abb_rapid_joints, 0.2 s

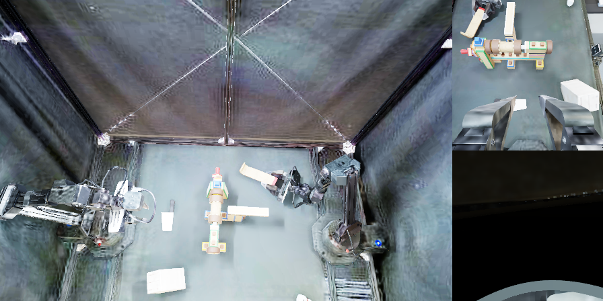R joints -60 29 64 -36 -86 6, 238 -186 50, 40 91 -12, -90 41 12, 48. L joints -2 -48 24 2 77 -2, 1 254 332, 1 -59 -81, -100 0 -1, 29. Camera -220 6 1246, 44 0 -90, 3 -100 2
T_ROB_R: MoveAbsJ [-60.0,28.7,63.8,-35.8,-86.2,5.9], vmax, fine, tool0;
T_ROB_R: g_MoveTo 48.3;
T_ROB_L: MoveAbsJ [-1.6,-48.0,24.1,1.7,77.4,-2.3], vmax, fine, tool0;
T_ROB_L: g_MoveTo 29.3;

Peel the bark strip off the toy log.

T_ROB_R: MoveAbsJ [-60.2,33.0,64.0,-35.6,-88.8,3.9], vmax, fine, tool0;
T_ROB_R: g_MoveTo 5.0;
T_ROB_L: g_MoveTo 29.9;
